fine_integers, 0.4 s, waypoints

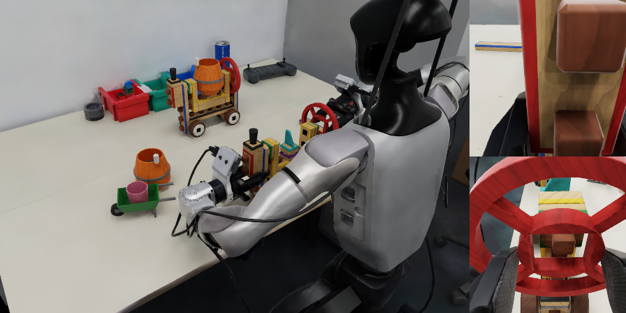R 215 -78 153, -1 97 -25, 100 1 -1, 48. L 211 117 105, 2 -100 1, -100 -2 -1, 31. Camera -325 574 625, 67 -49 -57, -59 -81 0
21542,-7846,15296,-13857,-13908,-10683,4779,21130,11715,10451,12151,-11970,12348,3122

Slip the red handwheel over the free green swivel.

21871,-6951,14807,-13886,-13935,-10605,460,21135,11736,10448,12159,-11966,12344,0
